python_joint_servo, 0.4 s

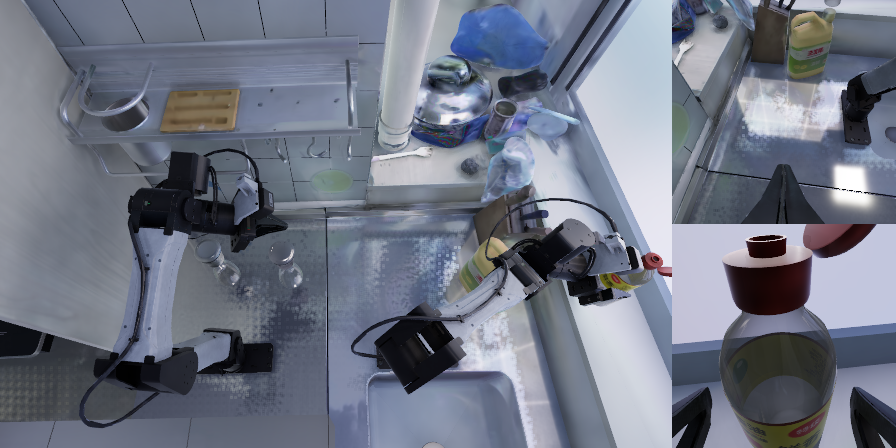R joints -59 64 47 1 35 12, 103 -587 118, -8 -97 -23, -99 9 -4, 85. L joints -6 72 90 -87 57 63, 195 67 187, 11 -85 -51, -99 -14 2, 0. Camera -129 -48 797, 47 1 -88, -2 -100 -2
right.servo_j([-1.024, 1.114, 0.817, 0.009, 0.608, 0.209])
right.gripper.move(0.085)
left.servo_j([-0.109, 1.254, 1.577, -1.518, 0.990, 1.108])
left.gripper.move(0.000)

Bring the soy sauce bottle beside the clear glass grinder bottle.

right.servo_j([-1.058, 1.202, 0.780, 0.151, 0.601, 0.148])
right.gripper.move(0.080)
left.servo_j([-0.109, 1.254, 1.577, -1.519, 0.990, 1.108])
